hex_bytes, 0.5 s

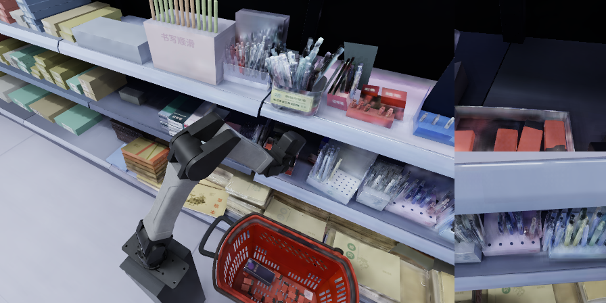R 492 475 214, 43 65 63, 84 -2 -55, 73. L 197 669 603, 32 43 85, 94 0 -35, 33. Camera 1287, -1 73 68, 100 1 0

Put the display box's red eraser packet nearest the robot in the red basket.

8008008008008008000227D87FF81D7F17E17FE8EF
